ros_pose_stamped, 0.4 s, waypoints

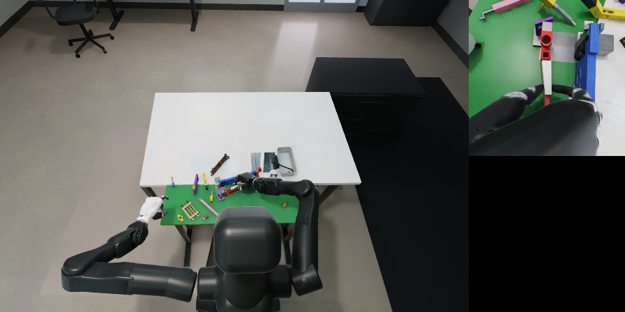R 501 -7 57, -14 47 -87, 93 35 4, 9, tips 3 96 164, 2 128 183, -10 96 122, -27 101 119, -48 106 117. L 360 343 168, 32 -38 -87, 93 -7 37, 56, tips -5 90 166, -4 161 173, 7 110 114, 24 113 115, 42 111 114. Camera -88 40 1249, 56 -3 -83, -4 -100 1
right_pose: {position: {x: 0.5010, y: -0.0072, z: 0.0573}, orientation: {x: -0.546, y: -0.799, z: -0.161, w: 0.196}}
right_gripper: {position: 0.0087}
right_thumb: {thumb_x: 0.0026, thumb_y: 0.0964, thumb_z: 0.1642}
right_index: {index_x: 0.0016, index_y: 0.1276, index_z: 0.1829}
right_middle: {middle_x: -0.0104, middle_y: 0.0959, middle_z: 0.1216}
right_ring: {ring_x: -0.0273, ring_y: 0.1012, ring_z: 0.1193}
right_little: {little_x: -0.0478, little_y: 0.1059, little_z: 0.1175}
left_pose: {position: {x: 0.3595, y: 0.3427, z: 0.1683}, orientation: {x: 0.733, y: 0.630, z: -0.004, w: 0.256}}
left_gripper: {position: 0.0563}
left_thumb: {thumb_x: -0.0053, thumb_y: 0.0900, thumb_z: 0.1662}
left_index: {index_x: -0.0038, index_y: 0.1613, index_z: 0.1732}
left_middle: {middle_x: 0.0066, middle_y: 0.1097, middle_z: 0.1142}
left_ring: {ring_x: 0.0243, ring_y: 0.1125, ring_z: 0.1154}
left_little: {little_x: 0.0423, little_y: 0.1106, little_z: 0.1136}

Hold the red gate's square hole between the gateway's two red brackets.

right_pose: {position: {x: 0.4985, y: 0.0014, z: 0.0571}, orientation: {x: -0.548, y: -0.797, z: -0.161, w: 0.196}}
right_gripper: {position: 0.0000}
right_thumb: {thumb_x: 0.0025, thumb_y: 0.0960, thumb_z: 0.1644}
right_index: {index_x: 0.0016, index_y: 0.1277, index_z: 0.1829}
left_pose: {position: {x: 0.3596, y: 0.3427, z: 0.1683}, orientation: {x: 0.734, y: 0.629, z: -0.005, w: 0.256}}
left_gripper: {position: 0.0624}
